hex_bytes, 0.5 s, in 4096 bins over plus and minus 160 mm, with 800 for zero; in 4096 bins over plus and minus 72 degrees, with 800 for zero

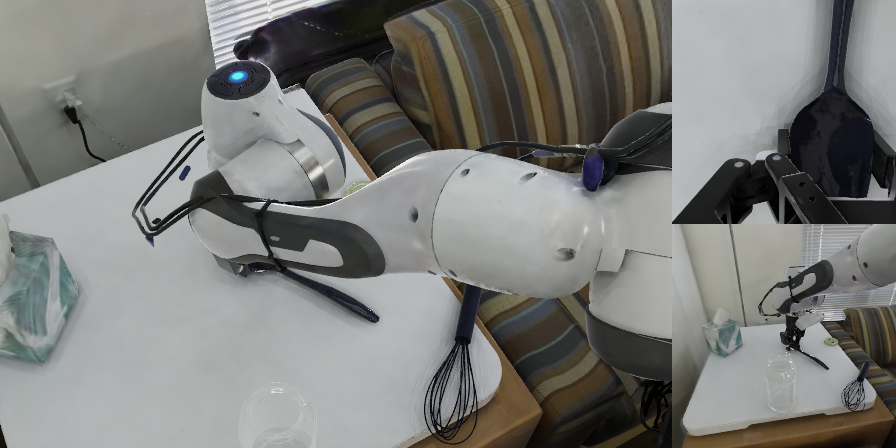R -118 919 612, -4 100 1, -48 -1 -88, 55. Camera 929, 0 81 59, 100 0 0

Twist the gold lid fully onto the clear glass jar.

8187FD7DD800809800339
